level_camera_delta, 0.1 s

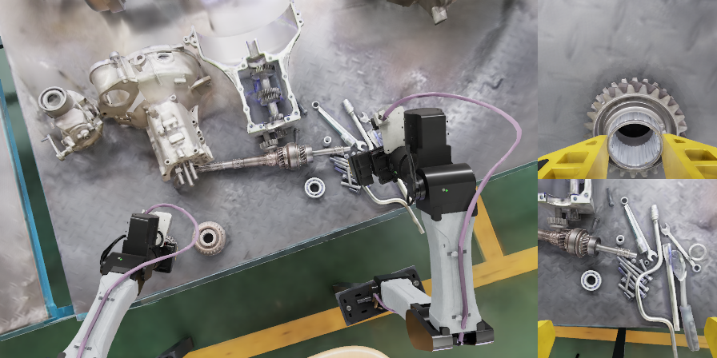R 220 869 238, -17 88 44, 93 0 36, 94. L -263 1142 67, 4 98 21, 99 -1 -15, 32. Camera 1187, 0 98 21, 100 0 0

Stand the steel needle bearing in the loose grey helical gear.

R500500500 L500499500500500501509
